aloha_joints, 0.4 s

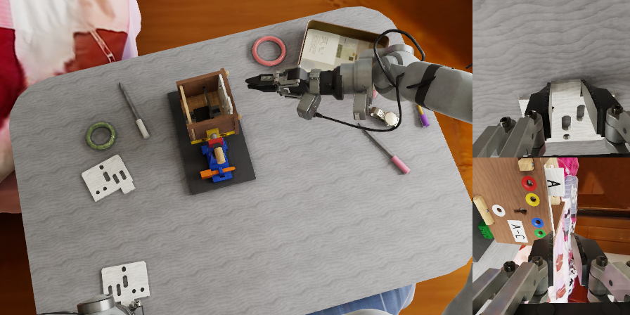R joints -148 -51 62 68 -16 34 49, 604 -106 207, 37 90 -24, 9 23 97, 19. L joints 135 30 -46 -133 58 5 44, 248 263 42, 26 -1 -97, 7 100 0, 27. Camera 106 63 1254, 31 -9 -95, -26 -97 0
[2.356, 0.530, -0.801, -2.314, 1.019, 0.080, 0.767, 0.27, -2.585, -0.886, 1.086, 1.182, -0.282, 0.590, 0.847, 0.19]

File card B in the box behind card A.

[2.239, 0.482, -0.765, -2.367, 0.998, 0.016, 0.791, 0.00, -2.585, -0.886, 1.086, 1.182, -0.282, 0.590, 0.847, 0.19]
